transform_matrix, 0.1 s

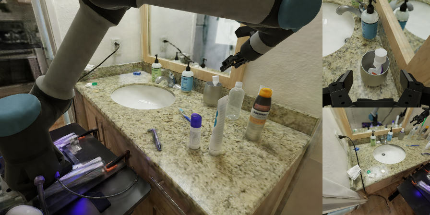R 625 -417 210, 48 57 -67, 82 -57 11, 70. Camera -158 -519 379, 78 43 -45, 49 -87 1
matrix: 0.320 0.815 0.482 0.625 0.597 -0.569 0.566 -0.417 0.736 0.106 -0.669 0.210; gripper: 0.070

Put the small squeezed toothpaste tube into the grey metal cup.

done
